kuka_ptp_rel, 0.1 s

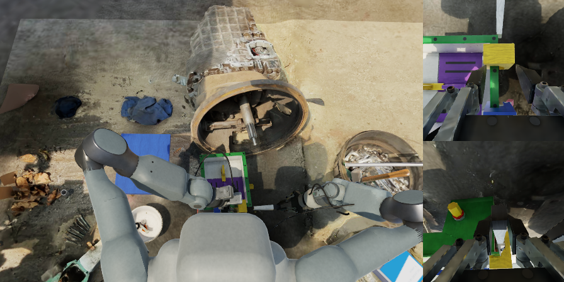R joints 13 27 -108 87 -145 -21 27, 288 -254 148, -5 62 -78, -100 -5 2, 19. L joints -26 -67 105 -115 -81 21 -14, 277 -66 235, 5 -47 -88, -99 -10 0, 40. Camera 7 17 1583, 38 1 -93, 2 -100 -1

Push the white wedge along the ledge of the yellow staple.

R: PTP_REL {A1 -0.09, A2 0.09, A3 0.00, A4 0.24, A5 -0.04, A6 0.29, A7 -0.26}
R: GRIP(0.0)
L: GRIP(40.8)
